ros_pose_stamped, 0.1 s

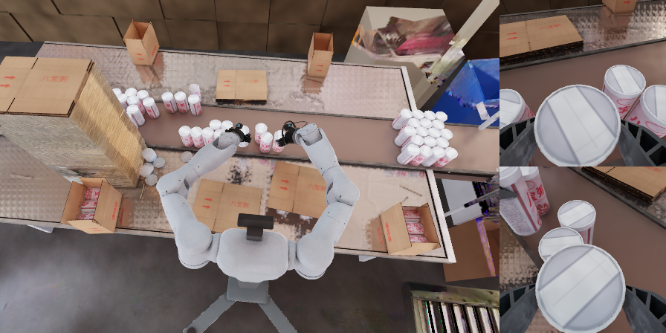R 643 -99 178, 44 49 -76, 74 -67 -1, 63. L 658 102 172, 74 -22 -63, -29 -96 -1, 63. Camera -159 10 1365, 46 3 -89, 9 -100 1
right_pose: {position: {x: 0.6430, y: -0.0990, z: 0.1778}, orientation: {x: -0.858, y: -0.378, z: -0.317, w: 0.145}}
right_gripper: {position: 0.0629}
left_pose: {position: {x: 0.6580, y: 0.1024, z: 0.1724}, orientation: {x: 0.894, y: -0.134, z: 0.425, w: 0.057}}
left_gripper: {position: 0.0626}

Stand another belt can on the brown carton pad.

right_pose: {position: {x: 0.6084, y: -0.1256, z: 0.2334}, orientation: {x: -0.854, y: -0.378, z: -0.327, w: 0.144}}
right_gripper: {position: 0.0225}
left_pose: {position: {x: 0.6271, y: 0.0713, z: 0.2240}, orientation: {x: 0.887, y: -0.151, z: 0.432, w: 0.069}}
left_gripper: {position: 0.0218}
